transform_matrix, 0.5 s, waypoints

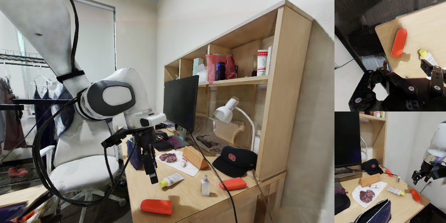R 466 -70 128, 20 -19 -96, 45 89 -8, 78. Camera 292 -400 394, 54 83 -14, 84 -55 3
matrix: -0.874 0.445 0.196 0.466 0.412 0.891 -0.189 -0.070 -0.259 -0.085 -0.962 0.128; gripper: 0.078

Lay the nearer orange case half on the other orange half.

matrix: -0.761 0.615 0.205 0.465 0.595 0.788 -0.156 -0.073 -0.258 0.003 -0.966 0.054
